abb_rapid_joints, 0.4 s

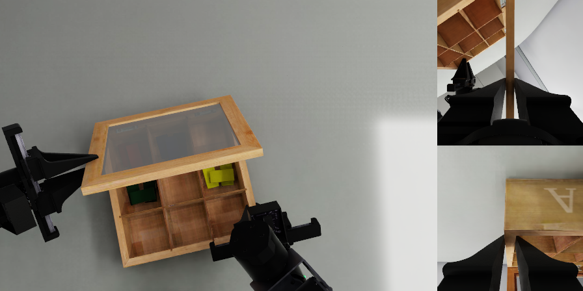R joints 38 99 45 -4 15 22, 326 -91 69, 57 12 -81, -21 98 0, 12. L joints 2 98 54 4 62 73, 389 145 200, 38 -88 -29, 82 17 55, 12. Camera 297 -3 869, 17 -4 -98, -2 -100 4
T_ROB_R: MoveAbsJ [38.1,98.6,45.2,-3.6,14.9,22.3], vmax, fine, tool0;
T_ROB_R: g_MoveTo 12.2;
T_ROB_L: MoveAbsJ [2.0,97.9,54.2,3.6,62.4,72.5], vmax, fine, tool0;
T_ROB_L: g_MoveTo 11.9;

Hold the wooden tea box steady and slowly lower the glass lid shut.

T_ROB_R: g_MoveTo 0.0;
T_ROB_L: MoveAbsJ [1.0,94.8,44.0,15.9,61.2,78.5], vmax, fine, tool0;
T_ROB_L: g_MoveTo 8.7;
